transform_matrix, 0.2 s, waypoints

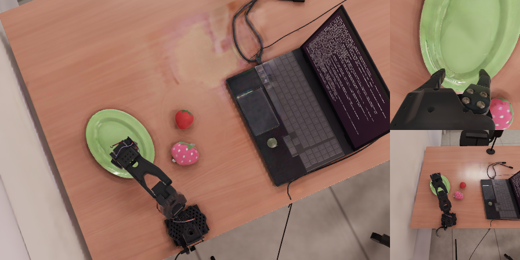R 214 65 66, 4 2 -100, 51 -86 1, 45. Camera -96 15 1587, 19 -9 -98, -44 -90 0
matrix: 0.856 0.515 0.044 0.214 0.515 -0.857 0.020 0.065 0.048 0.005 -0.999 0.066; gripper: 0.045

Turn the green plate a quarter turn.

matrix: 0.811 0.582 0.055 0.236 0.581 -0.813 0.033 0.120 0.064 0.005 -0.998 0.062; gripper: 0.046
